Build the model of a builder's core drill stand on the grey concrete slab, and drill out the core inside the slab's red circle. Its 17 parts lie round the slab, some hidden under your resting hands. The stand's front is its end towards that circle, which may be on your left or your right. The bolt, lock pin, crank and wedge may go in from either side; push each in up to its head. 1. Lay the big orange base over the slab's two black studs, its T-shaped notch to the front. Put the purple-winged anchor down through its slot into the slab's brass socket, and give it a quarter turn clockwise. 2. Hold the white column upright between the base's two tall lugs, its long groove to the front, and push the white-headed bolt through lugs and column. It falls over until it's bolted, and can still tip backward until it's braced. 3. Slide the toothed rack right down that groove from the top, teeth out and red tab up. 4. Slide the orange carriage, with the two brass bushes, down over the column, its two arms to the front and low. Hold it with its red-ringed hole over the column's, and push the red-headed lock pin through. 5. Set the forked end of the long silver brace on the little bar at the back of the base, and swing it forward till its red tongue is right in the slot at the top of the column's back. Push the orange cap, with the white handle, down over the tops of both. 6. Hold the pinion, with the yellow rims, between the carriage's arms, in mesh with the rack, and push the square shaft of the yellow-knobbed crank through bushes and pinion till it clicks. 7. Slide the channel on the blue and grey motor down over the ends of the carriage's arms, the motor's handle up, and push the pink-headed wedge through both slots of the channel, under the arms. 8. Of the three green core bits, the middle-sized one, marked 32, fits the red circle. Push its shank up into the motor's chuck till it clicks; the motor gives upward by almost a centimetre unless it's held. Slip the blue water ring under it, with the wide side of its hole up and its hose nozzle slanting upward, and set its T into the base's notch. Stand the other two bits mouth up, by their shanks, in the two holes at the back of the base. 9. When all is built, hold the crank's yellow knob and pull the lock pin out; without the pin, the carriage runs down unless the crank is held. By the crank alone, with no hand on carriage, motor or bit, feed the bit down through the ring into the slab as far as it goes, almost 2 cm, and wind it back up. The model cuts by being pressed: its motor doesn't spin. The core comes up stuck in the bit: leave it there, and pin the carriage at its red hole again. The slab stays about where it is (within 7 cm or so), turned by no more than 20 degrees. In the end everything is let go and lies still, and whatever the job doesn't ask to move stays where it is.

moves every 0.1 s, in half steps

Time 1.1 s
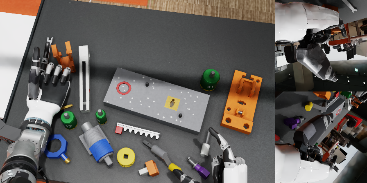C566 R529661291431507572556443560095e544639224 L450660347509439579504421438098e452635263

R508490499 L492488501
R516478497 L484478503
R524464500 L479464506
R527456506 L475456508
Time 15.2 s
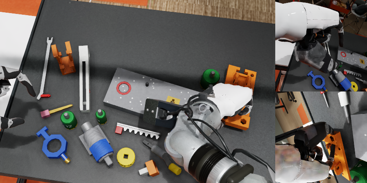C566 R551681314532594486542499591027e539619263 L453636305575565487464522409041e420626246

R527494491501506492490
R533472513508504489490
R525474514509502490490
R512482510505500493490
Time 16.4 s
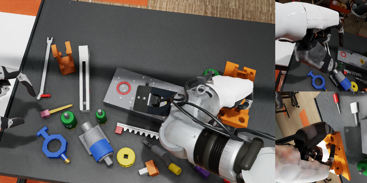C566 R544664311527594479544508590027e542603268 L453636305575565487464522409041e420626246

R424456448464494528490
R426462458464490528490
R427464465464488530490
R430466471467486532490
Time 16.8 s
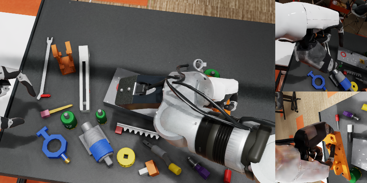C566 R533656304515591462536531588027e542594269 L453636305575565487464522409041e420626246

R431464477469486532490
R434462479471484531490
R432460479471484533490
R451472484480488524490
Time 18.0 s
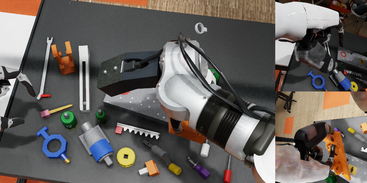C566 R521649300501584445519553582027e541590269 L453636305575565487464522409041e420626246

hold
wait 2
R506504511508486501490
R511508520516472501490
R514514526521460503490
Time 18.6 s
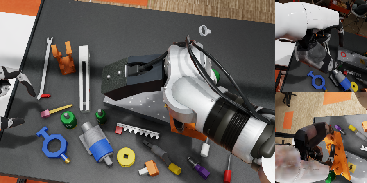C566 R523650302504586449512550586027e543590268 L453636305575565487464522409041e420626246

R510518527523454502490
R508520525523454502490
R508520523523454502490
R508518523523454502490
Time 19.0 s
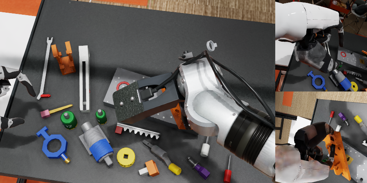C566 R525654305514591462489540591027e550593265 L453636305575565487464522409041e420626246

R506518523525454502490
R506518521525454502490
R506520521525454502490
R505520519525454502490
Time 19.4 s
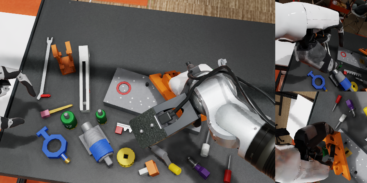C566 R528657309520596479465527590027e555595261 L453636305575565487464522409041e420626246

R507522517524454500490
R507520515524456500490
R506522513524456500490
R506522513525456502490
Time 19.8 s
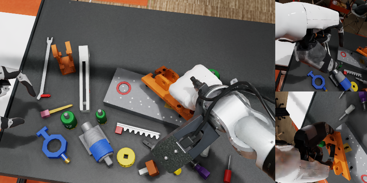C566 R529661312522598498443515581027e559596257 L453636305575565487464522409041e420626246

R508522513526456500490
R508522511526458500490
R508524511524458500490
R508526511524458500490
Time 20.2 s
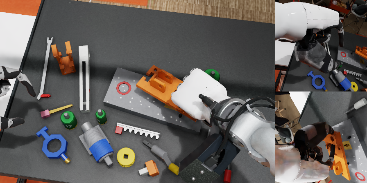C566 R531665314520596518425503566027e561598254 L453636305575565487464522409041e420626246

R510528509524458500490
R509532507520464501490
R509532503516472499490
R505530503512480500490
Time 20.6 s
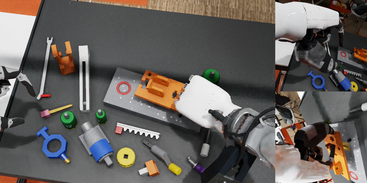C566 R533670316515593533413496550027e561601254 L453636305575565487464522409041e420626246

R502522502508486501490
R500520500504492501490
R500518498
R497520496
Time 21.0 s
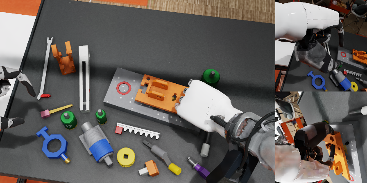C566 R533673316514592536411496545027e560603254 L453636305575565487464522409041e420626246

R498518498500498502490
R498518500
R500514498
R499508496
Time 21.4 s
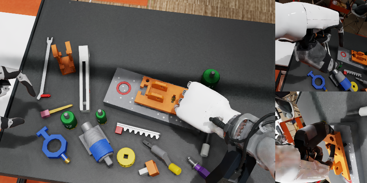C566 R533676316514592536411496545027e559605255 L453636305575565487464522409041e420626246

R499504496
R497504496
R497504496
R499502496
R497502496
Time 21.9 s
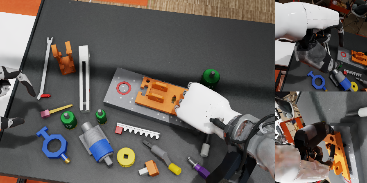C566 R533676316513592537411495545027e559605255 L453636305575565487464522409041e420626246

hold
hold
hold
hold
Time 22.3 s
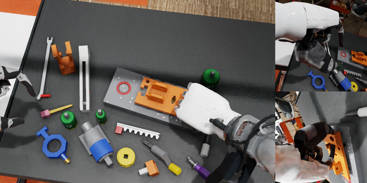C566 R533676316513592536411495545027e559605255 L453636305575565487464522409041e420626246

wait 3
R500502500
R498502500502498502490
hold
R498502500
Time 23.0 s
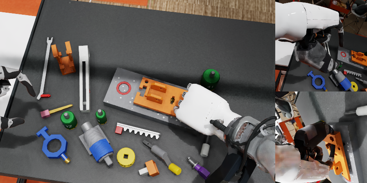C566 R533676316511592537411493544027e559605255 L453636305575565487464522409041e420626246

R500504502
R500508502
R500508500
R500508500
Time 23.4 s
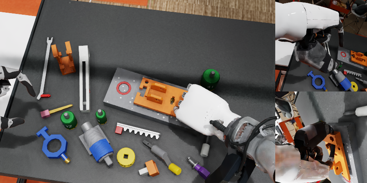C566 R533677316511592537411493544027e559606255 L453636305575565487464522409041e420626246

R500508500
R500510500
R500508498
R498504498
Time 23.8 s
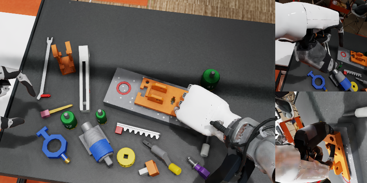C566 R533678316512592538411493544027e559607255 L453636305575565487464522409041e420626246

R498504498
R498504498
R498504498
R498504498
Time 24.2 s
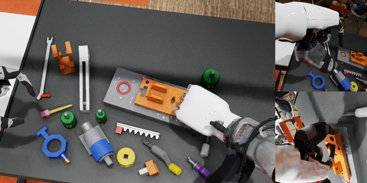C566 R533678316512592538411493544027e559607255 L453636305575565487464522409041e420626246

R498502498
hold
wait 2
R500506498
R500512498498500498490
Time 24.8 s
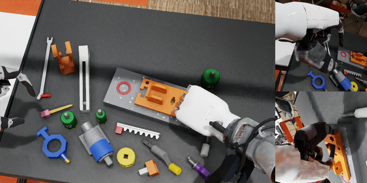C566 R533679316512592538410494544027e558607255 L453636305575565487464522409041e420626246

R500512498
R500508498
hold
R499502496
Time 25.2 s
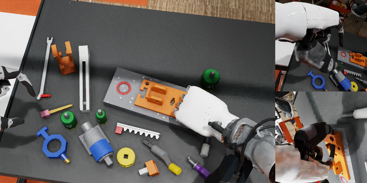C566 R533680316513592537410494544027e558608255 L453636305575565487464522409041e420626246

hold
R499502496
R500502498
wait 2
R500502498500500500514
R500502498500500500510
R500502498500500500508
hold
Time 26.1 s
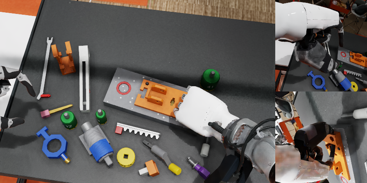C566 R533680316513592537410494544028e558608255 L453636305575565487464522409041e420626246

hold
hold
R500498498500500500515
R500498498498500500515
R499482494500500500509
